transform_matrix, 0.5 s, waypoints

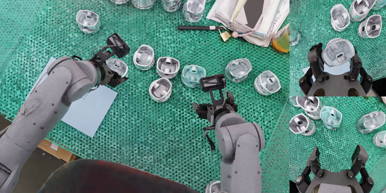R 437 -137 90, 48 29 -83, 51 -86 0, 107. L 434 181 92, 47 -27 -84, -49 -87 0, 79. Camera 203 3 1075, 18 6 -98, 34 -94 0
right matrix: 0.710 0.513 0.481 0.437 0.427 -0.858 0.286 -0.137 0.560 0.002 -0.829 0.090; gripper: 0.107
left matrix: 0.735 -0.494 0.466 0.434 -0.414 -0.870 -0.268 0.181 0.537 0.004 -0.843 0.092; gripper: 0.079

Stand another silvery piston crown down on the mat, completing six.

right matrix: 0.785 0.346 0.513 0.327 0.288 -0.938 0.191 -0.238 0.548 -0.002 -0.837 0.088; gripper: 0.108
left matrix: 0.621 -0.671 0.406 0.419 -0.559 -0.742 -0.370 0.121 0.549 0.003 -0.836 0.100; gripper: 0.040
